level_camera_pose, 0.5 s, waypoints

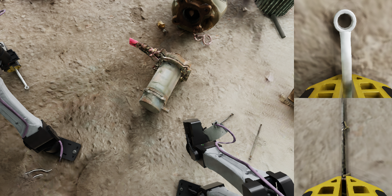R 342 735 158, 64 63 44, 57 0 -82, 4. L -559 735 447, -7 99 8, 78 0 62, 9. Camera 747, 8 91 40, 100 -9 0
R585684289564563544557500418004 L360684362493599508578500562009

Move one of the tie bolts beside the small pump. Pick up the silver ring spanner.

R583671284557566549569494428000 L365666362494599509578499562000
